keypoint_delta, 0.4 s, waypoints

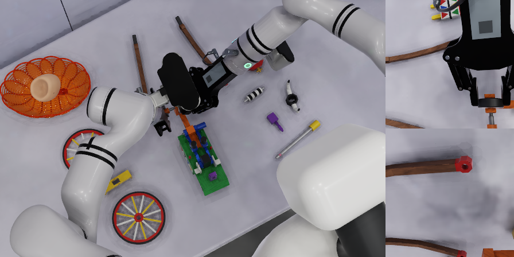R -16 1127 448, -65 70 -30, 41 -1 -91, 29. L -60 1124 426, 15 93 33, 40 25 -88, 10. Camera 1205, 0 94 33, 100 0 0

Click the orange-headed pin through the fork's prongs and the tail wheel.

R499500500502500495499500503 L510500505499500503502502495
